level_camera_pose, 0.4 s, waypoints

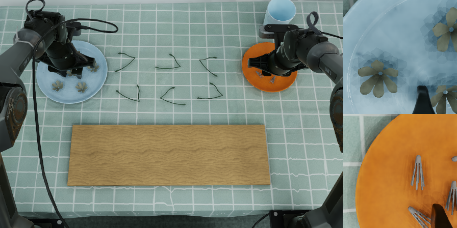R 275 822 419, 1 97 25, 100 -1 -3, 19. L -242 831 410, 0 100 0, 99 0 -11, 33. Camera 847, 2 94 34, 100 -2 0
R569706355501597525600499497019 L439708352500600500599500489033

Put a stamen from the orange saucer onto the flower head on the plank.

R569708357501596528600500498019 L440706352501600500599499489021
